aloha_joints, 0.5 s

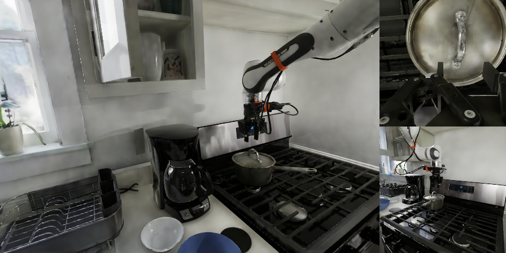R joints 2 16 -2 -105 0 121 8, 627 7 228, 0 0 -100, 11 99 0, 55. Camera 49 671 494, 84 -49 -22, -51 -86 -5
[0.042, 0.283, -0.034, -1.826, -0.003, 2.115, 0.132, 0.62]

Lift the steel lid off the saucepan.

[0.048, 0.302, -0.033, -1.940, -0.004, 2.248, 0.155, 0.63]
